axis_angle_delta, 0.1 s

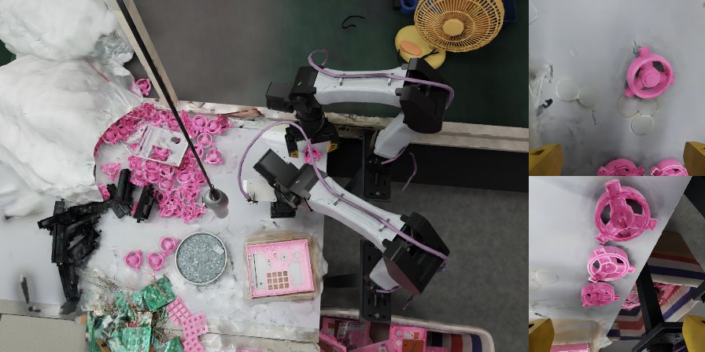R 195 -156 99, -16 35 -92, -96 -26 7, 78. L 279 -32 94, 21 -13 -97, 11 -98 16, 72. Camera 295 203 1088, 2 -27 -96, -100 -8 0

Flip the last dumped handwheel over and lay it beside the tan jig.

right position: -0.5 -0.2 1.2; rotation: 0.67 0.50 -0.55 9.1; gripper: 7.8
left position: 2.8 -2.5 -1.1; rotation: 0.12 -0.54 0.83 8.8; gripper: 7.3
